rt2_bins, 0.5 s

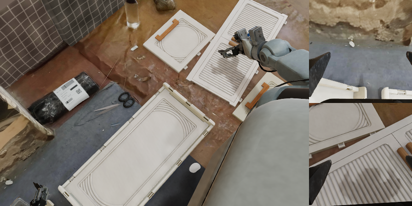R 201 -722 139, 58 -34 -74, -50 -87 1, 101. L 544 215 243, 80 -12 -58, -14 -99 0, 101. Camera 137 52 1204, 19 -32 -93, -87 -50 0

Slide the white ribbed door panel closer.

0 108 57 84 129 140 89 0 128 128 128 128 128 128 0
